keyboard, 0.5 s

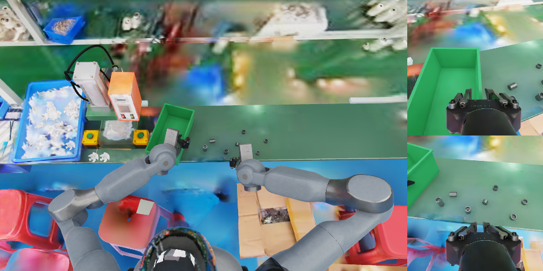R 130 1181 474, -6 85 52, 99 0 12, 15. L -99 1178 578, 20 74 64, 96 0 -29, 33. Camera 1257, -1 90 44, 100 1 0

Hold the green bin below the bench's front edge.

R> x1 L> d1 f3 w4 x33
